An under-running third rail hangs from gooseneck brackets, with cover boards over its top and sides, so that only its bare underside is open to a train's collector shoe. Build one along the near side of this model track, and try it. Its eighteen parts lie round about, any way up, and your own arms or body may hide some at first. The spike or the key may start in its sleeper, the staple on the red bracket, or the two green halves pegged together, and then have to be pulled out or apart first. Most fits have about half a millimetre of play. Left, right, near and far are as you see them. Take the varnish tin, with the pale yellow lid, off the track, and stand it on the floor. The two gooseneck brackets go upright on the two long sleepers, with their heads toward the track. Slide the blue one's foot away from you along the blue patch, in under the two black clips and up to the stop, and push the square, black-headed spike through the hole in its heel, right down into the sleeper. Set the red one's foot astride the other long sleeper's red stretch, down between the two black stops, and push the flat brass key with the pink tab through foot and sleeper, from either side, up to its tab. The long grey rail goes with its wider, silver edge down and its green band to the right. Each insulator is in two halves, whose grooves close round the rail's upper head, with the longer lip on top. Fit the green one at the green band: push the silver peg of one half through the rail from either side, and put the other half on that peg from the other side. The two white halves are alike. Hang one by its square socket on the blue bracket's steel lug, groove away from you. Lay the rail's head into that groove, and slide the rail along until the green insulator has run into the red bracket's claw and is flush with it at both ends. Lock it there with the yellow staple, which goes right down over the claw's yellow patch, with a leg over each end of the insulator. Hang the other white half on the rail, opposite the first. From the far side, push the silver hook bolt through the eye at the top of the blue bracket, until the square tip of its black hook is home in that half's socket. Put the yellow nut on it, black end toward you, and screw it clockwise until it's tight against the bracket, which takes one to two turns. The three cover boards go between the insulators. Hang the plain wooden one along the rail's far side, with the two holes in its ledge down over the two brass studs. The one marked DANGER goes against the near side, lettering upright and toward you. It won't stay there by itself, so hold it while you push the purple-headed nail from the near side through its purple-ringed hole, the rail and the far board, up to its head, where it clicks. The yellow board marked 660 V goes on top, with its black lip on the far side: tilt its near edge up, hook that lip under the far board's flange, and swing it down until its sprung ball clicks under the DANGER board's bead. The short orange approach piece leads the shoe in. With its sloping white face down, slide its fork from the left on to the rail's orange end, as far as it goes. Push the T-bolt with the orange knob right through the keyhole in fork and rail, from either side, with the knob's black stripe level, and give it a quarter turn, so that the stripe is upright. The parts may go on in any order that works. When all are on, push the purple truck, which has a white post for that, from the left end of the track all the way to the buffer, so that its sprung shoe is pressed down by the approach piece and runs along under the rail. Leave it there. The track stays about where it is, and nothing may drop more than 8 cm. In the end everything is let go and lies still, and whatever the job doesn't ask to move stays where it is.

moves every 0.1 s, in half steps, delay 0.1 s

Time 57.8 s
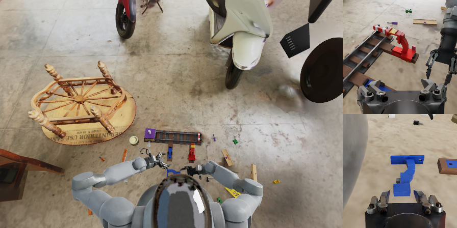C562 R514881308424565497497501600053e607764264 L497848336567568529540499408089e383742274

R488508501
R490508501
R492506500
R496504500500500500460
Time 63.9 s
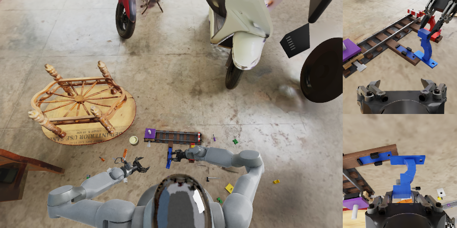C562 R493849344431571509481494402038e605737300 L453848332557569545563498422089e369726255

R497516516512480495490
R497516514504494498490
R500518506
R500516506
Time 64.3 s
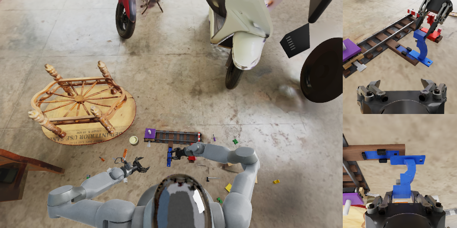C562 R492852346431573506490499400038e601737303 L453848332557569545563498422089e369726255

R500514506502498500490
R500514506
R500512506
R498506504
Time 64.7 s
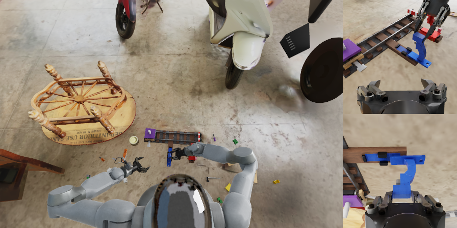C562 R492855347431573506491500400038e599738303 L453848332557569545563498422089e369726255

R498502504
R498500504
R500500504
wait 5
R502500504
R504502508502500498490
R505502510
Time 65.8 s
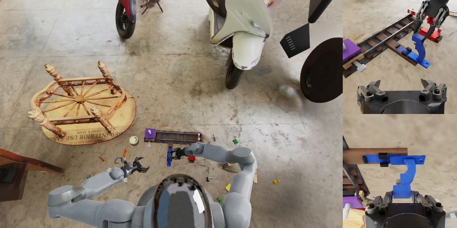C562 R493855347432573506491500400038e598738304 L453848332557569545563498422089e369726255

R501502510
R503500510
R502500508502500500490
R501498510504500500490
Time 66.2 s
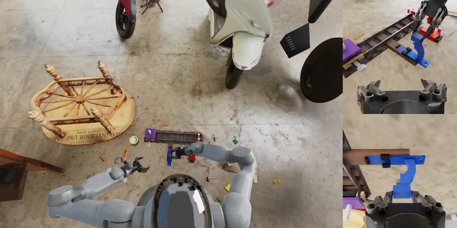C562 R493856348432573506492501400038e598738304 L453848332557569545563498422089e369726255

R501500510
R501500512
R503500514
R503500520
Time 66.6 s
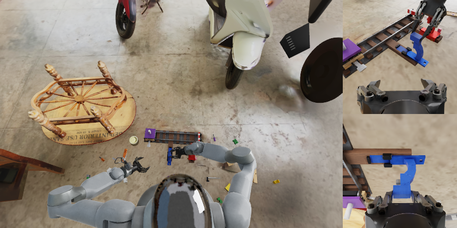C562 R493856349432573506492502400038e597738304 L453848332557569545563498422089e369726255

R503498524
R503498524
R500500500500500500490
R500500500
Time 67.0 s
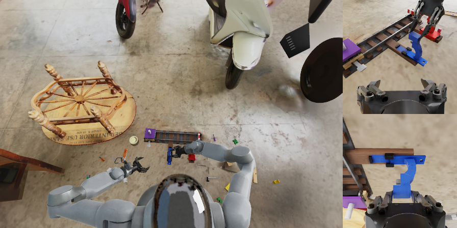C562 R493856351432573506493501400038e597739305 L453848332557569545563498422089e369726255

hold
hold
hold
hold
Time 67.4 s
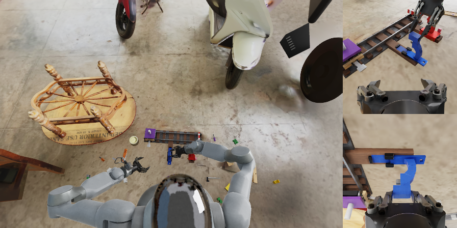C562 R493856351432573505493501400038e596739305 L453848332557569545563498422089e369726255

R504498506
R509498510
R507498510
R509498514
R513498517
R513498515
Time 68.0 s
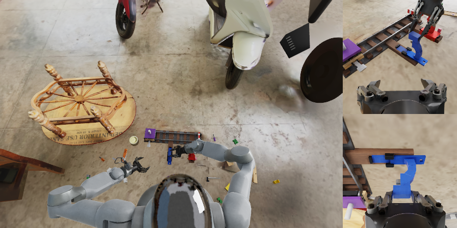C562 R493856351431572504494500400038e596738305 L453848332557569545563498422089e369726255

R509498514
R507500512
R503498512
R497496510
R497492510
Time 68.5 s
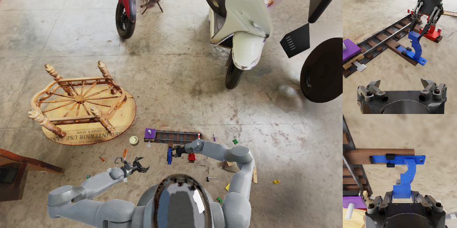C562 R493856352432573505493501400038e596738305 L453848332557569545563498422089e369726255

R496490508
R500492508
R507492510
R505492516
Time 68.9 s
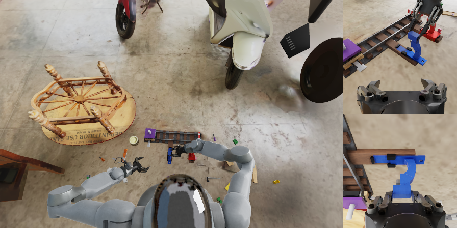C562 R493856352432573505493501400038e596738305 L453848332557569545563498422089e369726255

R500500500
R500500500500500500490
hold
hold
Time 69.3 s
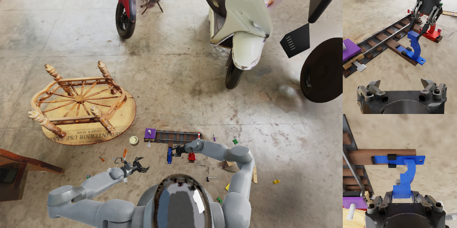C562 R493856352432573505493500400038e596738305 L453848332557569545563498422089e369726255

hold
hold
R504498506
R509498510
R511498513
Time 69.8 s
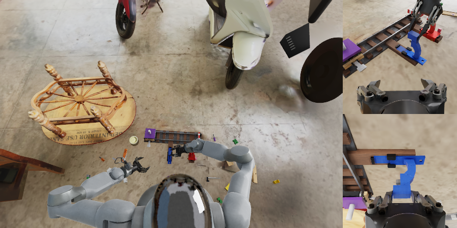C562 R493856352432573504494500400038e596738305 L453848332557569545563498422089e369726255

R513498517
R511498513
R509500512
R503498510
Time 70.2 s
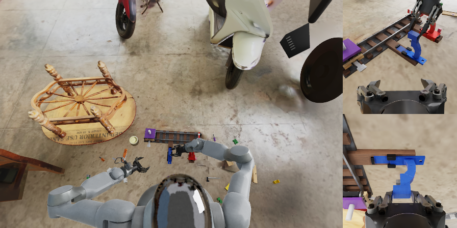C562 R494856352432573503494499400038e595738305 L453848332557569545563498422089e369726255

R499494510
R497492512
R497490512
R501492514
R507494516
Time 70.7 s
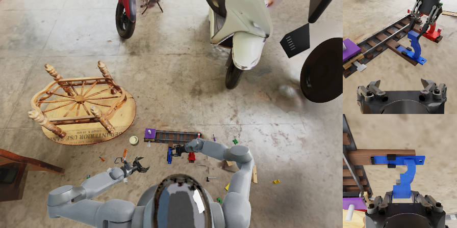C562 R493856352432574504494499400038e595738306 L453848332557569545563498422089e369726255

R507494520
R500500500500500500490
hold
hold
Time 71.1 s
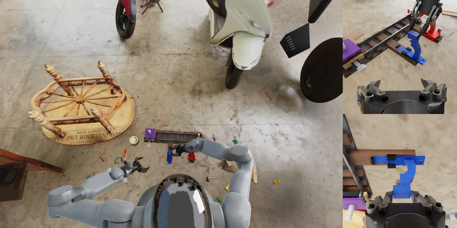C562 R494856352432574503494499400038e595738306 L453848332557569545563498422089e369726255

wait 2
R502500508
R503500514
R503498518
R503500522
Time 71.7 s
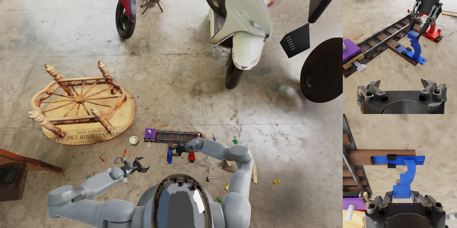C562 R494856353432573502495498400038e594738306 L453848332557569545563498422089e369726255

R503500526
R504500530504502500490
R506500530
R506500534506504500490
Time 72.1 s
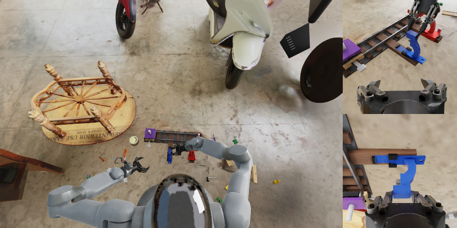C562 R493856354432573501496498400038e593738306 L453848332557569545563498422089e369726255

R500500500500500500490
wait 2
R500500504
R504500508
R509498510
R513498513
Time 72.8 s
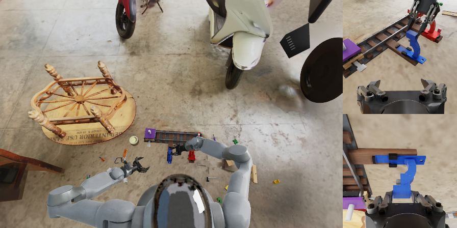C562 R493856354432573501497498400038e593738306 L453848332557569545563498422089e369726255

R515498517
R500500500
R500500500500500500490
hold
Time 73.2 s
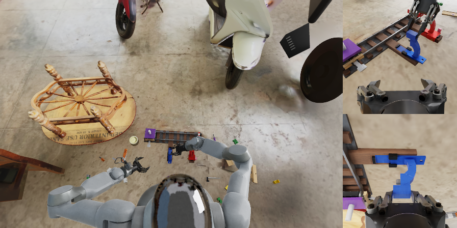C562 R493856354432573500497498400038e593738307 L453848332557569545563498422089e369726255

hold
hold
hold
R500500506
R501500512
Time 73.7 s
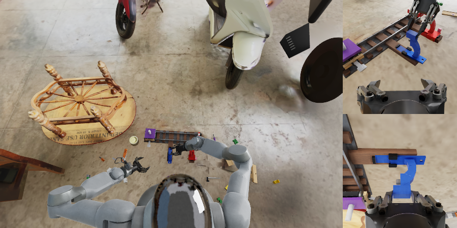C562 R493856354431573500497497400038e593739307 L453848332557569545563498422089e369726255

R501500516
R501500520504502500490
R501500524
R500500500500500500490
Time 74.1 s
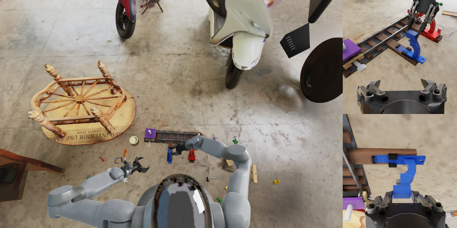C562 R493856354431573498499496400038e592739307 L453848332557569545563498422089e369726255

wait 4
R500500500
R500500500
R500502498
R500502498500500500514
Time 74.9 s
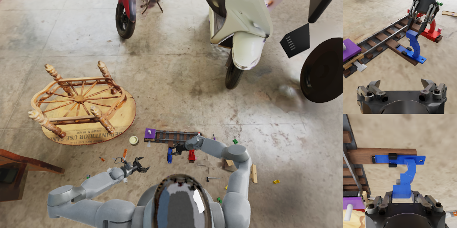C562 R493856354431573498499496400038e592739307 L453848332557569545563498422089e369726255

R500500498500500500513
R500502500500500500511
R500502498
R500502496
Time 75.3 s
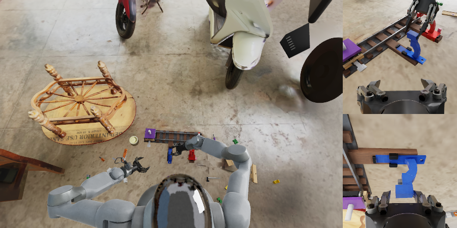C562 R494856354431573499498497400049e592739307 L453848332557569545563498422089e369726255

R498502494
R498502494
R498502494
R498502494
R498502494
R500500496
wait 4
R520482495
R540462490
R537498486502504496500
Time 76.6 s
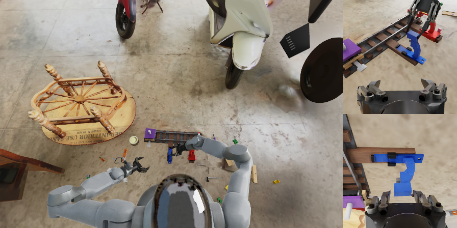C562 R496852353431572498499496400050e594738306 L453848332557569545563498422089e369726255

R525546477504508494500
R506572462502506494500
R498570470502504494500
R493554484502504496500
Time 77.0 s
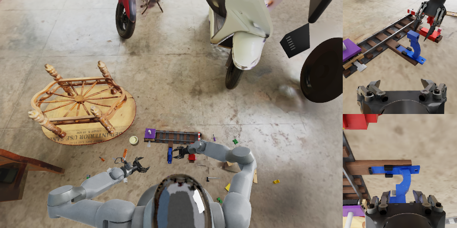C562 R499863349434575504493499400050e596740304 L453848332557569545563498422089e369726255

R489544491
R488538495502502498500
R486532499
R488522497
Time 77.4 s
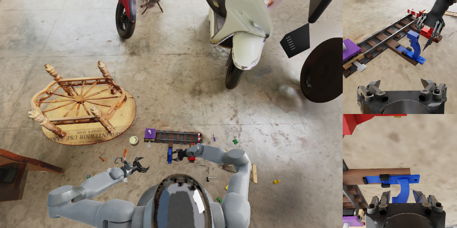C562 R497869348435576506491500400050e593744303 L453848332557569545563498422089e369726255

R492516500
R492514502
R490512501
R488512499
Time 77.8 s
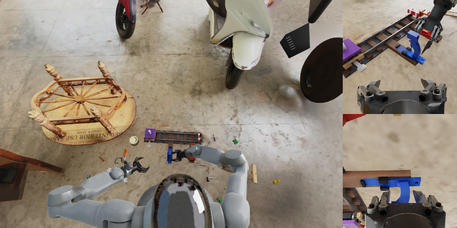C562 R495873348435576506491500400050e589747303 L453848332557569545563498422089e369726255

R488512501
R490512501
R492506500
R496502500
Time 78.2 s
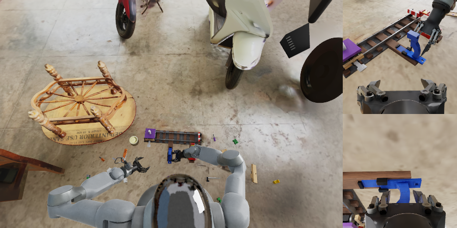C562 R494875347436576506492500400050e587749303 L453848332557569545563498422089e369726255

hold
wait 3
R500500506
R501500512
R501500514
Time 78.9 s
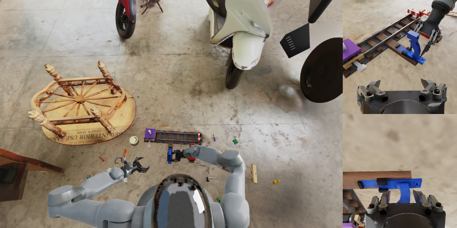C562 R494875348435576506492500400050e586749303 L453848332557569545563498422089e369726255

R501500514
R501498514
R501498514
R501500516
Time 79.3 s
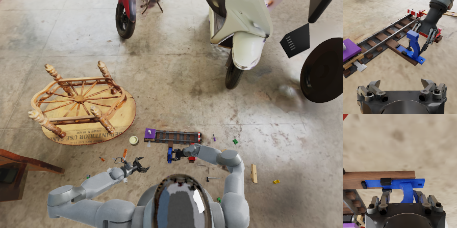C562 R494875350435576505492500400050e585749303 L453848332557569545563498422089e369726255

R501500518
R501498516
R501498516
R501498518
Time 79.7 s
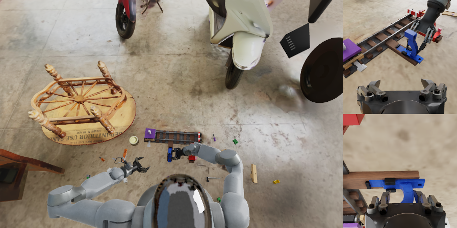C562 R494875352435576505492500400050e583750304 L453848332557569545563498422089e369726255

R503498518
R503498518
R503498518
R501498518
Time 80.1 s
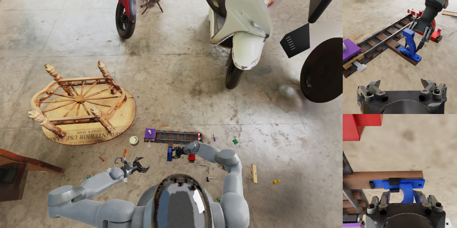C562 R494875355435576505492500400050e582750304 L453848332557569545563498422089e369726255

R501498518
R501498518e496508496
R501500516e498508494
R501500514
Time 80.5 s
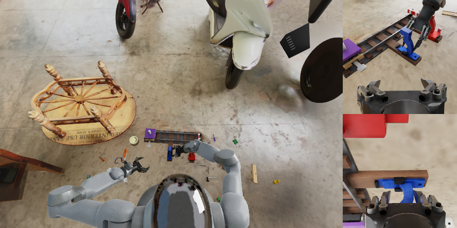C562 R494875358435576505492500400050e580751304 L453848332557569545563498422089e369726255

R503500512
R503500510
R503500510
R501500510
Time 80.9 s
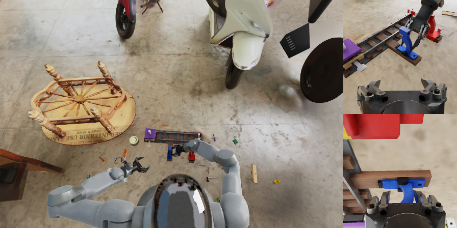C562 R494875359435576505492500400050e579751304 L453848332557569545563498422089e369726255

R501500510
R500500506
R502498506
R502498506
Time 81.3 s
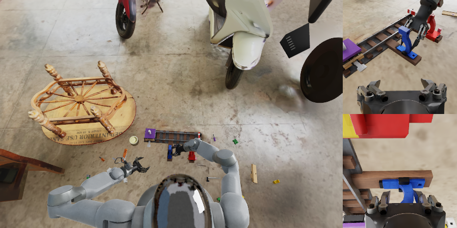C562 R494875360435576505492500400050e579751304 L453848332557569545563498422089e369726255

R502498506
R502498504
R502498504
R502498506
R502500506
R502498506
R502498506
R502498504
R500498504
R502498506
R502498506
R500498504
R500498504
R502498506
R502498506
R500498504
R502498504
R502498506
R502500506
R500498504
R502498506
R502498506
R512488499 L478518491500492500460
R522476495 L455534482500484500460
R530470492 L440548471498480502462
R533464488 L439548473500478502481
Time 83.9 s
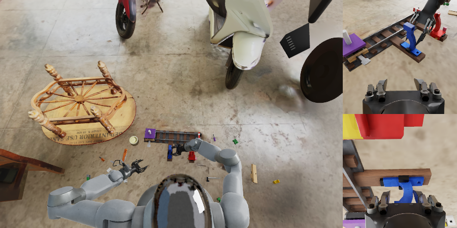C562 R497871359435576506491500400050e585748304 L446853330553568550570499428048e369727254

R535458484 L440548473500478500492
R537454486 L442548471498480500500
R537452484 L440548473498480502500
R537450482 L441546475500478502500
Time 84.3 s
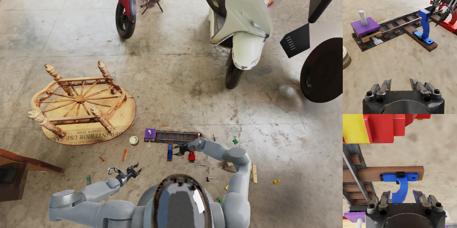C562 R503862357435576506491500400050e595741303 L435862326545568558580499440040e370730251

R535452482 L447544475498480502500
R525470489 L463530482498488502500
R520476491 L469522490500492500500
R519476489 L469522490500490500500
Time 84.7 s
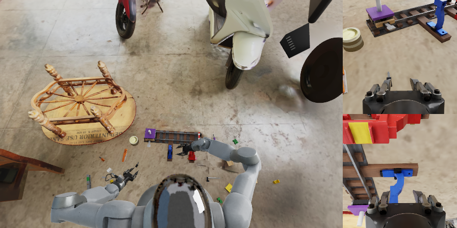C562 R508854354435576506491500400050e604735302 L427868323539568562586498449040e371733249

R520476493 L469524486500490502500e505514484
R518482495 L477518489500492502500e503512484
R514486495 L482514493500494500500
R512488495 L484508497500494500500
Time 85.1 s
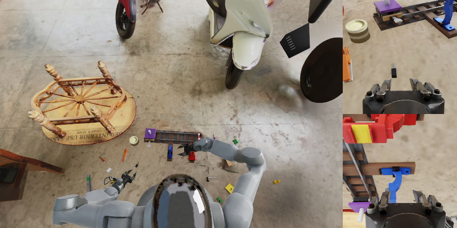C562 R510850354435576506491500400050e607732301 L422872321535568564589499454040e372735247

R512490495 L484510495
R510492495 L486510497500496500500
R510492495 L486510497
R510490495 L488508495500496500500
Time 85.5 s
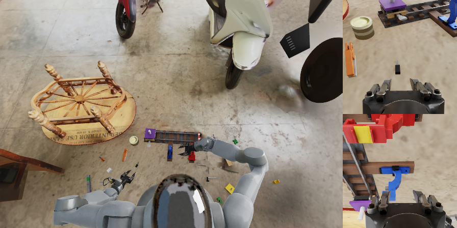C562 R512848353435576506491500400050e609731300 L420874320533568565590499456040e372736247

R510494497 L490506497
R506498498 L496504498
R504502498
hold
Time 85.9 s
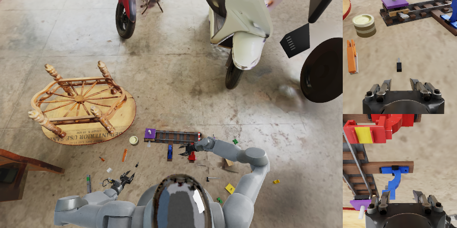C562 R513847352435576506491500400050e610730299 L419874319532568566590499457040e373738247

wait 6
L507510522500498500490
L516518539500498500490
L520516545500500500493
L510514536
L505514526
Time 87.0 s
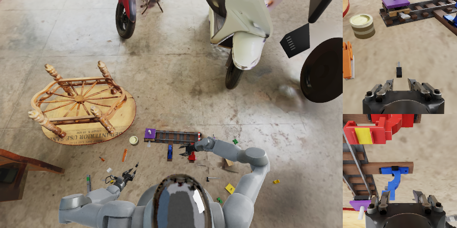C562 R513847353435576506491500400050e610730299 L422878326531569565591498458031e375742249

L505516520
L505514516
L503510514
L503508512
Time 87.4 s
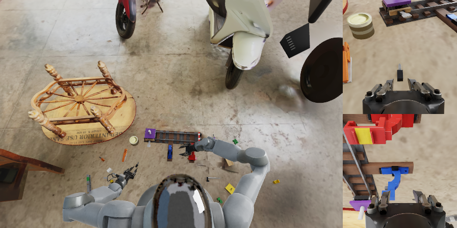C562 R513847353435576506491500400050e610730299 L423881330531569565591499458031e377745250

L505510512
L503508510
L500506508
L500504508
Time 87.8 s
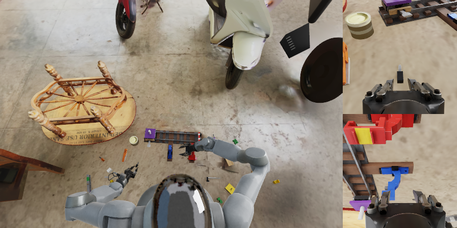C562 R513847353435576506491500400050e610730299 L423882331531569566591499458031e379747251

L502502506500500500470
L502500504500500500470
L500500502500500500481
L500500502500500500488
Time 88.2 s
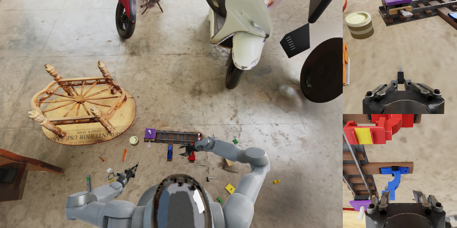C562 R513847353435576506491500400050e610730299 L424883332531569566591499458013e378745251

L500500502500500500488
L500500502500500500488
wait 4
L508458502496496498490
L516416503492492496490
L539424514487486489490
L563458515481480483490
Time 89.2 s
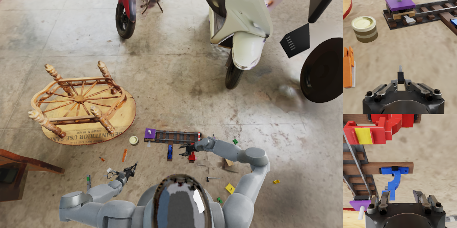C562 R513847353435576506491500400050e610730299 L424873333528573563594494465013e375740251

L567480510477478481490
L557484515477478483490
L551486515477478485490
L551486515477478483490
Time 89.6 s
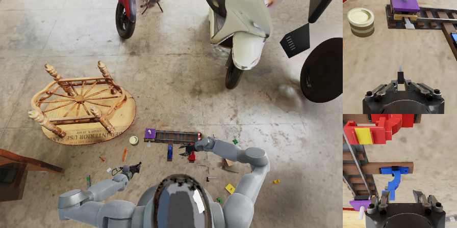C562 R513847353435576506491500400050e610730299 L435871335527580553596478485013e375740252

L549488515477476483490e512520501
L545490516477476485490e514522501
L547490512477478485490
L541490512477478485490
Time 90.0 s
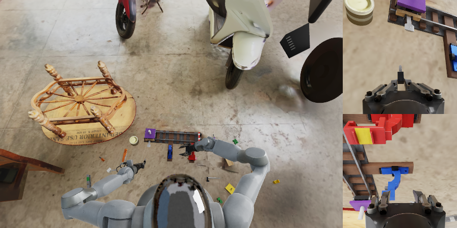C562 R513847353435576506491500400050e610730299 L443871336528586543594466507013e377743254

L541488516477476485490
L539490514477476485490
L537492514477478485490
L533494514477476487490
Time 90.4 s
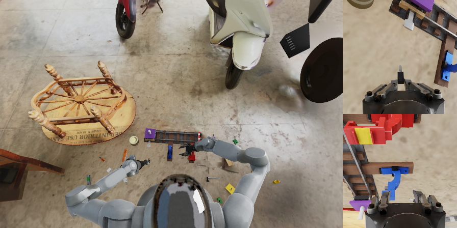C562 R513847353435576506491500400050e610730299 L451870338531590532586459530013e381747257

L533494514477476487490
L537494512475478485490
L533494514475476485490
L533494516477476487490e529528511
